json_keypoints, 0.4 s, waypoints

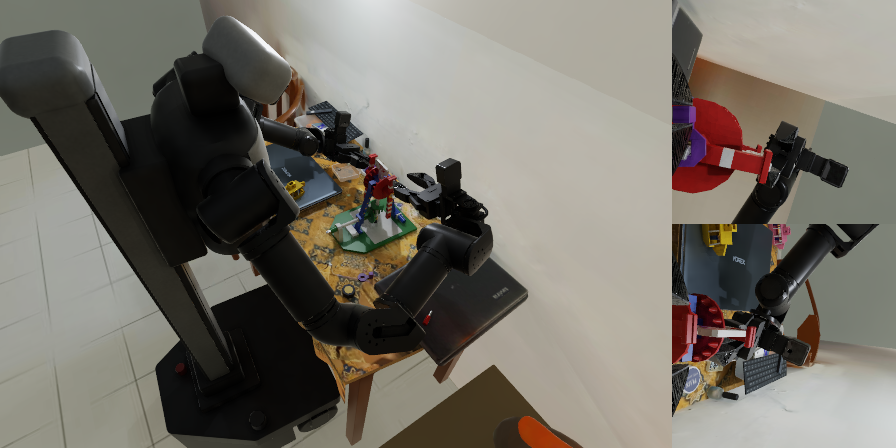R 452 -84 266, -1 96 -27, 99 4 11, 41. L 471 98 171, 13 -96 24, -95 -6 29, 11. Camera -62 -707 959, 30 60 -74, 89 -45 0
{"right": {"points": [453.9, -199.9, 298.3, 422.1, -85.6, 262.8, 482.7, -82.9, 269.5]}, "left": {"points": [454.8, 213.7, 142.9, 455.7, 97.2, 175.7, 485.4, 99.0, 166.5]}}

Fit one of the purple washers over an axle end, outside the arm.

{"right": {"points": [454.2, -200.1, 298.2, 421.6, -85.8, 262.7, 483.6, -83.1, 269.5]}, "left": {"points": [441.3, 213.2, 140.5, 455.7, 97.5, 170.4, 472.5, 98.5, 159.5]}}
